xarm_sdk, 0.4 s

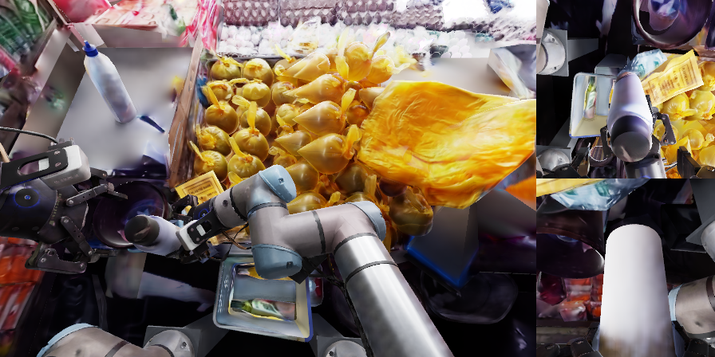R 300 202 258, -30 85 -44, -94 -34 -1, 72. L 300 214 424, 3 -34 -94, 100 8 0, 87. Camera 227 -56 821, 38 5 -92, 4 -100 -4
right.set_servo_cartesian([300.3, 201.9, 258.4, -179.2, 63.9, -69.4])
right.set_gripper_position(695)
left.set_servo_cartesian([299.6, 213.9, 423.9, 179.9, 19.9, 94.8])
left.set_gripper_position(849)

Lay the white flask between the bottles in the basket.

right.set_servo_cartesian([299.9, 201.8, 268.1, -179.4, 63.8, -69.5])
right.set_gripper_position(301)
left.set_servo_cartesian([299.4, 214.5, 436.8, 180.3, 19.7, 94.9])
left.set_gripper_position(850)
